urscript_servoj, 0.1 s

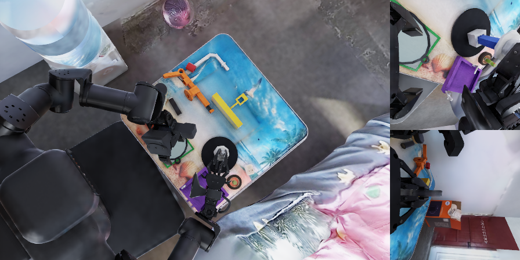R joints 7 -28 30 -72 -27 -37 18, 437 -150 158, 80 60 1, 60 -80 0, 14. L joints -23 24 -56 -93 40 62 -23, 305 -47 60, -12 -63 -76, -79 -41 46, 105. Camera 313 -153 1497, 7 9 -99, 78 -62 0
servoj([0.1180, -0.4891, 0.5305, -1.2553, -0.4690, -0.6442, 0.3070]) # right
rq_move(222) # right
servoj([-0.4066, 0.4118, -0.9805, -1.6238, 0.7043, 1.0810, -0.3928]) # left
rq_move(0) # left

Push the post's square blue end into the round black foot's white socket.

servoj([0.1082, -0.4759, 0.5319, -1.2253, -0.4667, -0.6585, 0.3181]) # right
rq_move(255) # right
